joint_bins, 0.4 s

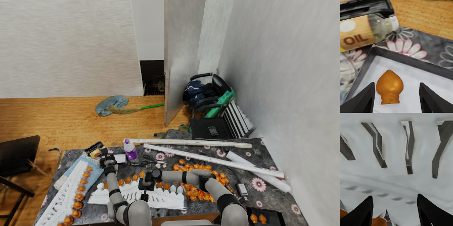R joints -46 -7 -81 -75 -44 -6 -76, 327 195 66, 1 0 -100, 8 100 0, 47. L joints -12 24 17 -69 21 29 2, 561 519 67, 71 38 -59, 43 -90 -6, 47. Camera -60 74 1213, 69 -3 -73, -4 -100 1

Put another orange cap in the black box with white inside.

128 128 128 128 128 128 128 135 136 139 132 97 130 168 121 135
